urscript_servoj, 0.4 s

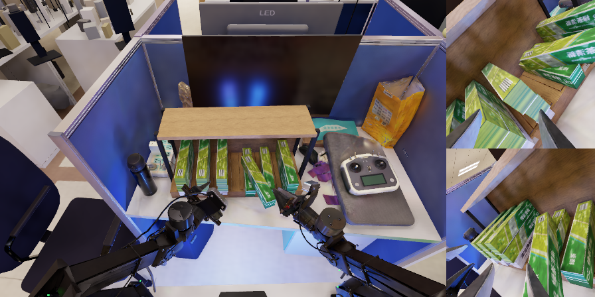R joints 23 61 12 51 -11 36, 297 -129 202, 81 58 -1, 47 -66 -59, 32. L joints -39 68 25 35 -13 41, 312 83 194, 86 -48 -17, -47 -62 -63, 58. Camera -84 36 849, 66 1 -75, -1 -100 -3
servoj([0.4077, 1.0702, 0.2140, 0.8820, -0.1841, 0.6199]) # right
rq_move(161) # right
servoj([-0.6751, 1.1825, 0.4400, 0.6085, -0.2265, 0.7165]) # left
rq_move(87) # left

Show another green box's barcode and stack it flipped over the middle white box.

servoj([0.5020, 1.0786, 0.1442, 0.9086, -0.0093, 0.4583]) # right
rq_move(108) # right
rq_move(84) # left
